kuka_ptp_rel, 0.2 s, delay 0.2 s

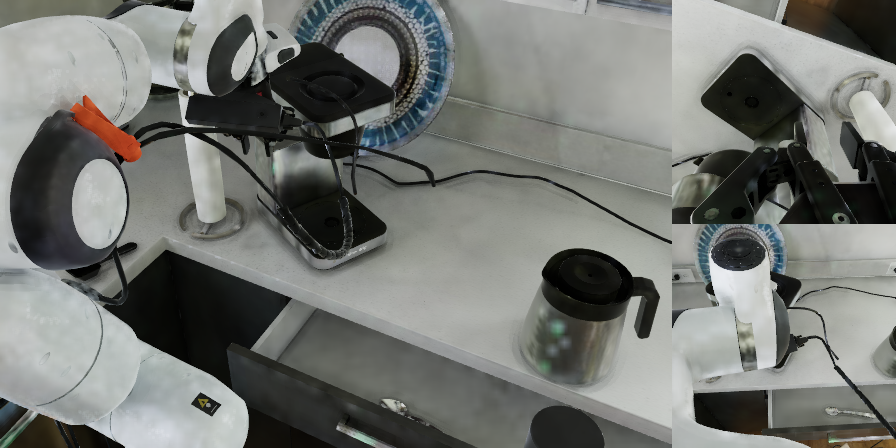R joints -33 -27 16 -135 12 126 -10, 113 476 292, 5 26 -96, -97 23 1, 35. Camera 193 -501 909, 4 78 -63, 100 -5 0

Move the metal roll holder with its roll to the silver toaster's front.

PTP_REL {A1 0.89, A2 3.85, A3 2.51, A4 4.69, A5 -0.88, A6 1.53, A7 1.17}
GRIP(37.9)
